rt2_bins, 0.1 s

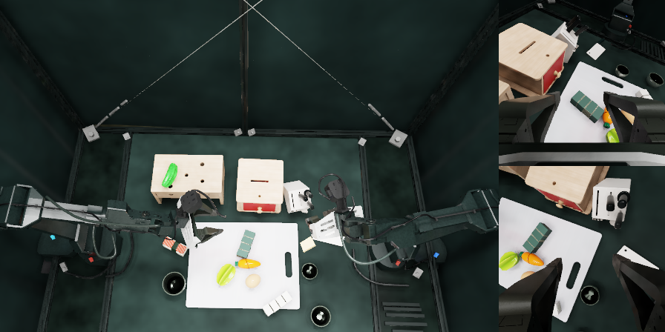R 35 -201 231, 41 44 -80, 42 -87 -26, 55. L 34 82 177, 16 -85 -50, -92 -32 24, 55. Camera -293 -18 1300, 41 1 -91, 2 -100 0

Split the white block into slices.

0 125 126 128 124 135 124 0 126 118 130 132 128 132 0
